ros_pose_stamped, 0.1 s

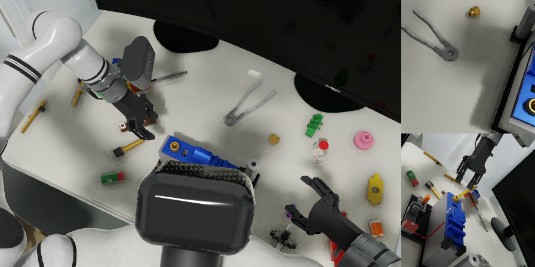R 216 -180 191, 66 63 -41, 68 -28 68, 62. L 359 145 129, -4 -41 -91, -100 -5 7, 48. Camera -44 -20 981, 42 5 -91, 13 -99 0
right_pose: {position: {x: 0.2163, y: -0.1804, z: 0.1914}, orientation: {x: 0.585, y: 0.601, z: 0.545, w: 0.021}}
right_gripper: {position: 0.0620}
left_pose: {position: {x: 0.3590, y: 0.1454, z: 0.1289}, orientation: {x: 0.714, y: -0.667, z: 0.131, w: 0.168}}
left_gripper: {position: 0.0476}

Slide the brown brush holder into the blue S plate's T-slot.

right_pose: {position: {x: 0.2163, y: -0.1802, z: 0.1914}, orientation: {x: 0.585, y: 0.601, z: 0.544, w: 0.021}}
left_pose: {position: {x: 0.3828, y: 0.1951, z: 0.1140}, orientation: {x: 0.800, y: -0.579, z: 0.115, w: 0.103}}
left_gripper: {position: 0.0443}
